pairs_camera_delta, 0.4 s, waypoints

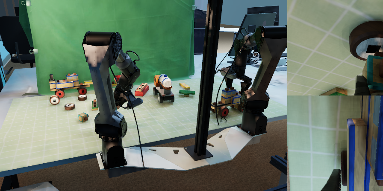R 451 -26 1139, 1 93 37, -43 -33 84, 83. L -132 57 1036, -37 70 61, -65 28 -71, 32. Camera 499, 0 -93 -36

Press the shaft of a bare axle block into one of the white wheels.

R: position x=+0 y=+0 z=+0 rotation rx=+0.0 ry=-0.1 rz=+0.0 | L: position x=+0 y=+2 z=+0 rotation rx=+3.3 ry=+0.9 rz=-1.8 grip=-14
